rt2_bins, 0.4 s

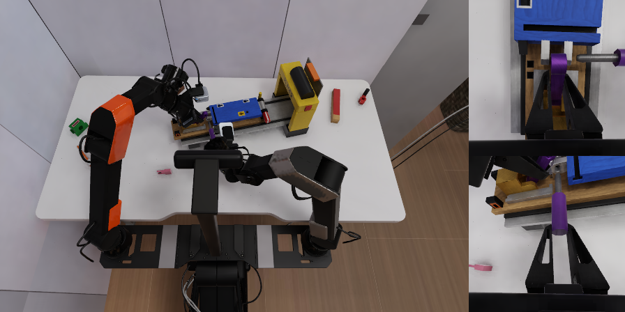R 286 9 99, 80 33 -50, 22 -94 -26, 16. L 380 58 90, 15 -55 -82, -96 -27 1, 12. Camera -178 -37 896, 46 -2 -89, -1 -100 2

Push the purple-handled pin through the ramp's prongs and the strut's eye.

0 128 128 128 128 128 128 255 128 128 128 118 127 128 235
